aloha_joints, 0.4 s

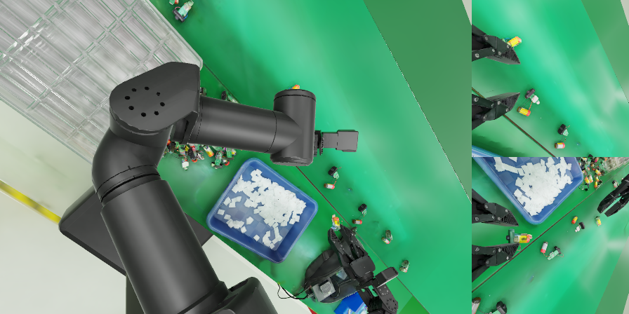R joints 28 -46 -8 -124 -6 32 52, 337 -252 84, 31 57 -77, 88 -48 0, 35. L joints -27 52 -47 -119 68 54 24, 433 130 86, 50 -34 -80, -59 -80 -3, 58. Camera 127 495 758, 13 -40 -91, 73 -58 36
[-0.477, 0.906, -0.817, -2.079, 1.185, 0.950, 0.411, 0.54, 0.494, -0.804, -0.146, -2.166, -0.104, 0.562, 0.916, 0.32]

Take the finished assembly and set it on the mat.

[-0.322, 0.934, -0.718, -2.072, 1.285, 0.812, 0.605, 0.55, 0.588, -0.723, -0.174, -2.074, -0.077, 0.464, 0.842, 0.00]
